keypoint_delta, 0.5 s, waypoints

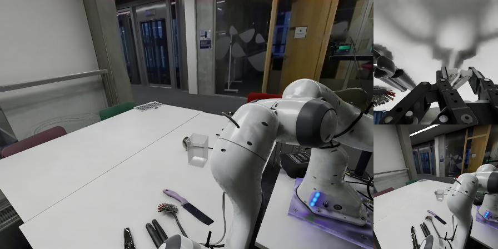R -171 628 300, -40 69 60, -85 -4 -53, 33. Camera 657, -2 41 91, 100 5 0

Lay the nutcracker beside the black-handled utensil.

R506508493470498484527502517
